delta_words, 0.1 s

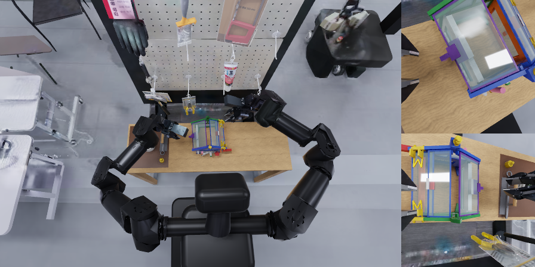R 146 1042 437, -50 87 -3, -6 0 100, 25. L -123 1140 379, 37 93 -1, -37 14 -92, 29. Camera 1354, 0 95 32, 100 0 0

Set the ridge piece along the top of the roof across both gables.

R right 3 near 1 tipaway 0 open 1 L left 14 up 6 away 1 tipaway 3 cw 8 tipleft 4 open 1
